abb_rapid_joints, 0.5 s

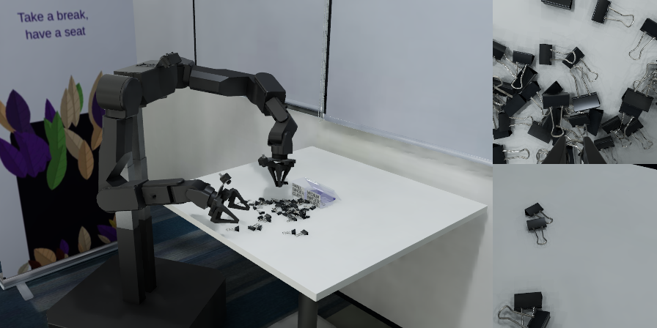R joints 4 5 -1 -105 -5 0 32, 447 -230 69, 94 0 -34, 0 -100 0, 99. L joints 80 -12 -101 62 51 -53 -42, 505 1 93, 6 -21 -98, -92 37 -13, 10. Camera 987 -1670 802, -32 88 -34, 94 34 0
T_ROB_R: MoveAbsJ [3.8,4.9,-1.2,-105.3,-5.1,0.1,31.7], vmax, fine, tool0;
T_ROB_R: g_MoveTo 99.3;
T_ROB_L: MoveAbsJ [80.2,-12.0,-100.5,61.6,51.1,-52.9,-41.5], vmax, fine, tool0;
T_ROB_L: g_MoveTo 10.0;

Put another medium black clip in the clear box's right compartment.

T_ROB_R: MoveAbsJ [3.4,4.8,-1.2,-105.3,-5.0,0.1,32.1], vmax, fine, tool0;
T_ROB_L: MoveAbsJ [75.5,-22.8,-94.9,70.7,53.2,-35.1,-42.1], vmax, fine, tool0;
T_ROB_L: g_MoveTo 0.0;
